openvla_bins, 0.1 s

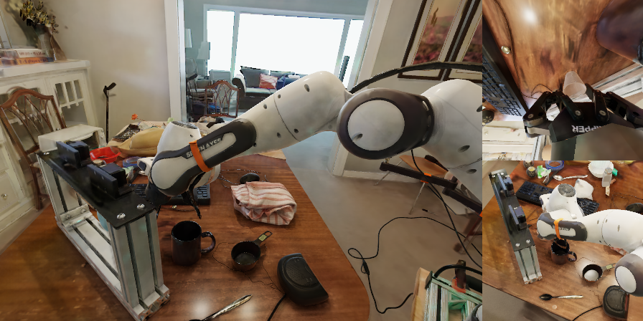R -285 199 726, -41 85 34, 19 44 -88, 54. Camera 572, 8 -90 -44

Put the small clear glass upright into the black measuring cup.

129 118 123 128 128 128 92
